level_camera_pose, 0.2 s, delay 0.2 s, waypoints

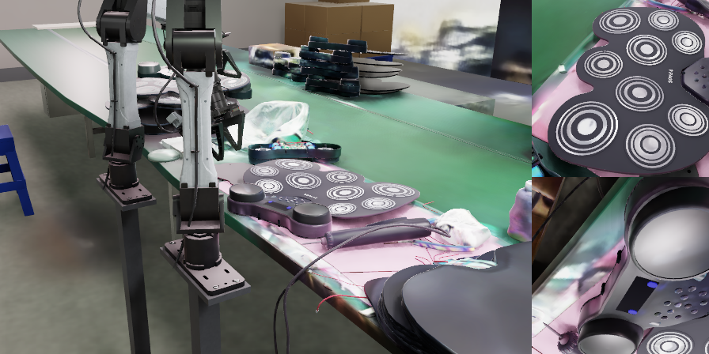R -82 377 1168, 30 94 -19, 34 8 94, 97. L -101 276 1464, 80 41 -45, -49 -1 -87, 98. Camera 526, 0 35 94, 100 0 0
R479594542530594481534508594097 L475569616580541455451499413098

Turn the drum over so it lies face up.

R482594545536592485539499592098 L475569616579541455451499413098
